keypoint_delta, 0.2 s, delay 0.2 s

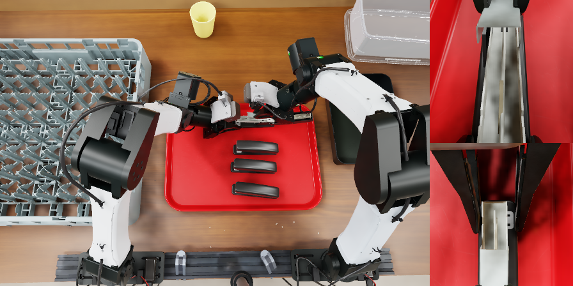R 114 715 310, -56 82 -3, -2 3 100, 11. L 59 769 309, 87 49 3, 4 0 -100, 29. Camera 785, 0 95 31, 100 0 0

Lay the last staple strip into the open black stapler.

R494506498500499506499499494 L502502496499498525502498468
